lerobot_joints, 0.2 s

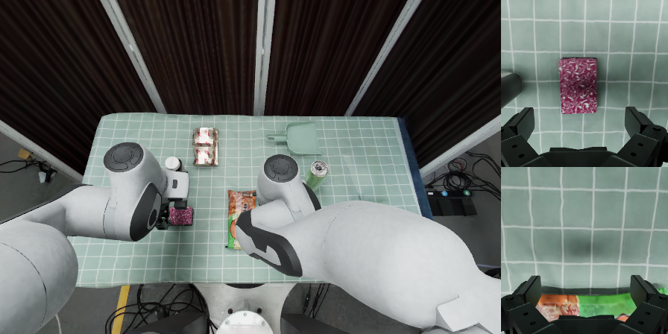R joints 20 7 3 -149 -1 156 65, 407 -78 70, 0 0 -100, -100 -6 0, 85. L joints -1 -8 -5 -156 -1 148 38, 396 212 125, 0 0 -100, -100 -5 0, 85. Camera 183 -11 888, 41 -1 -91, 2 -100 2
{"right_j1.pos": 19.6, "right_j2.pos": 7.4, "right_j3.pos": 3.1, "right_j4.pos": -148.7, "right_j5.pos": -1.2, "right_j6.pos": 156.1, "right_j7.pos": 65.3, "right_grip.pos": 100, "left_j1.pos": -1.0, "left_j2.pos": -7.6, "left_j3.pos": -4.7, "left_j4.pos": -156.2, "left_j5.pos": -0.7, "left_j6.pos": 148.3, "left_j7.pos": 37.6, "left_grip.pos": 100}

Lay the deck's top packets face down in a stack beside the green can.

{"right_j1.pos": 19.6, "right_j2.pos": 7.4, "right_j3.pos": 3.1, "right_j4.pos": -148.7, "right_j5.pos": -1.0, "right_j6.pos": 156.1, "right_j7.pos": 65.2, "right_grip.pos": 99, "left_j1.pos": -1.0, "left_j2.pos": -7.1, "left_j3.pos": -4.7, "left_j4.pos": -156.2, "left_j5.pos": -0.6, "left_j6.pos": 149.0, "left_j7.pos": 37.4, "left_grip.pos": 99}
